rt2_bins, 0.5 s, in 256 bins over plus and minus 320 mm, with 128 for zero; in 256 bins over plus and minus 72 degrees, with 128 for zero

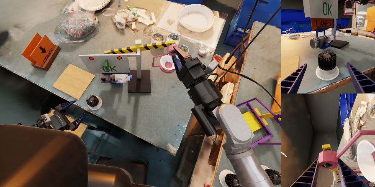R 493 -257 323, 88 47 0, 0 0 -100, 40. L 285 167 76, 74 -67 5, -67 -74 0, 89. Camera 146 -165 762, 35 4 -94, 11 -99 0

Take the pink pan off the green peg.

0 122 127 128 128 128 128 189 128 128 128 128 128 128 33
